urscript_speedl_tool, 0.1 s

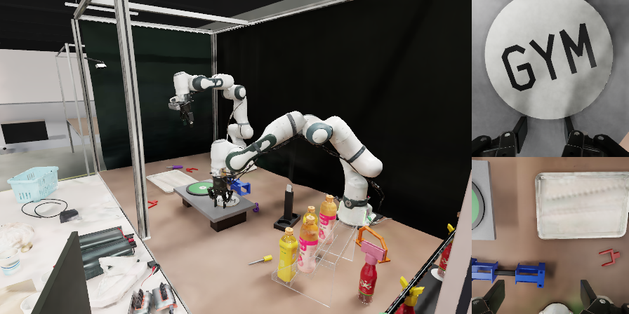R -328 306 1812, 10 99 12, -61 -3 79, 87. L -83 639 1274, -1 100 -1, 93 0 -36, 47. Camera 755, 0 28 96, 100 0 0

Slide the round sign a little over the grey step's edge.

speedl(in_tool([0.000, 0.000, 0.000, 0.00, 0.00, 0.00]), a=5) # right
rq_move(1) # right
speedl(in_tool([0.021, 0.002, 0.000, 0.00, 0.00, 0.00]), a=5) # left
rq_move(117) # left
